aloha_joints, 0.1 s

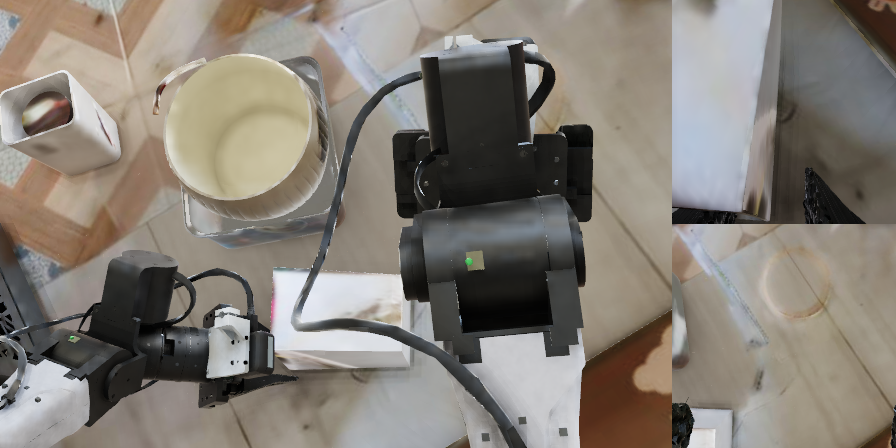R joints 7 88 99 -67 4 5, 374 -193 297, 56 -1 -83, 0 -100 1, 93. L joints -16 86 35 -17 48 57, 228 32 61, 3 -79 -61, -99 -9 7, 34. Camera 146 -198 861, 28 21 -93, 6 -98 -20
[-0.271, 1.508, 0.618, -0.289, 0.841, 0.990, 0.37, 0.127, 1.533, 1.732, -1.170, 0.078, 0.095, 0.99]

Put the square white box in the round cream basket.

[-0.272, 1.540, 0.615, -0.242, 0.821, 0.983, 0.36, 0.127, 1.533, 1.732, -1.170, 0.078, 0.095, 1.00]
